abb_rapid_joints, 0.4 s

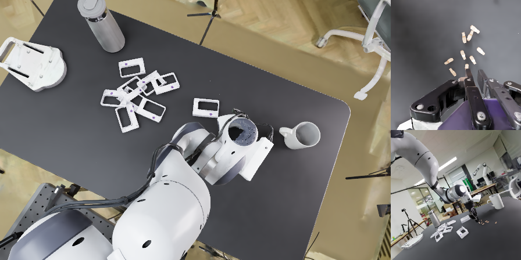R joints -30 33 9 -118 -10 148 -96, 545 -211 35, -2 -2 -100, -99 14 2, 16. Camera 400 -163 964, 18 9 -98, 47 -88 0
MoveAbsJ [-29.8,33.0,8.9,-117.5,-10.4,148.4,-95.8], vmax, fine, tool0;
g_MoveTo 15.9;

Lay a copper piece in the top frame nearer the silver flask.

MoveAbsJ [-30.1,35.3,9.1,-116.8,-9.8,151.2,-95.5], vmax, fine, tool0;
g_MoveTo 16.5;
